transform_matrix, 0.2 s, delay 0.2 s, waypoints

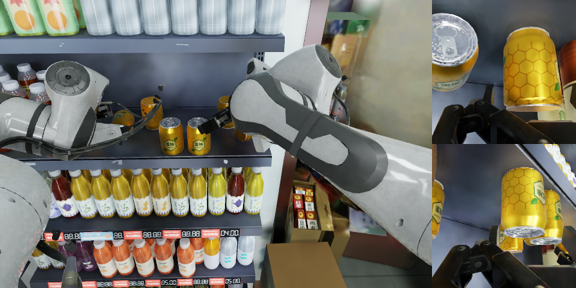R 502 134 105, 36 67 -64, -88 47 -1, 75. L 497 506 74, 59 48 -65, -63 78 1, 89. Camera -108 2 474, 81 16 -57, 19 -98 0
right matrix: -0.296 -0.885 0.361 0.502 -0.573 0.466 0.674 0.134 -0.764 -0.008 -0.645 0.105; gripper: 0.075
left matrix: -0.508 -0.626 0.592 0.497 -0.399 0.780 0.483 0.506 -0.764 0.009 -0.645 0.074; gripper: 0.089

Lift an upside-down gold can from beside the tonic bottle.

right matrix: -0.297 -0.885 0.359 0.502 -0.570 0.466 0.677 0.134 -0.766 -0.003 -0.643 0.105
left matrix: -0.498 -0.628 0.598 0.503 -0.402 0.778 0.483 0.511 -0.768 0.001 -0.640 0.066
